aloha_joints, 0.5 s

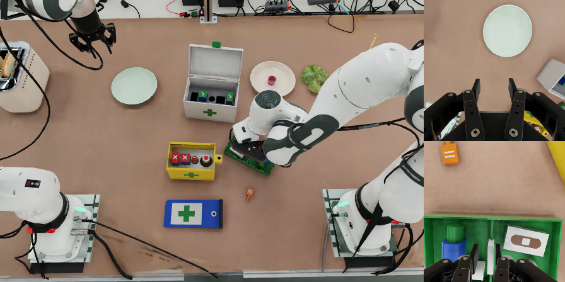R joints 47 9 10 -150 -5 159 -89, 222 -162 37, -3 0 -100, 50 86 -1, 27. L joints -2 -11 -16 -123 -3 113 -37, 468 356 329, 0 0 -100, 33 -94 0, 49. Camera -231 7 1070, 44 -1 -90, -3 -100 0
[-0.040, -0.191, -0.280, -2.147, -0.057, 1.969, -0.641, 0.56, 0.826, 0.163, 0.171, -2.624, -0.080, 2.773, -1.549, 0.30]

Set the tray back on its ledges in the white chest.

[-0.040, -0.191, -0.280, -2.147, -0.057, 1.969, -0.641, 0.56, 0.832, 0.176, 0.156, -2.621, -0.144, 2.796, -1.487, 0.00]
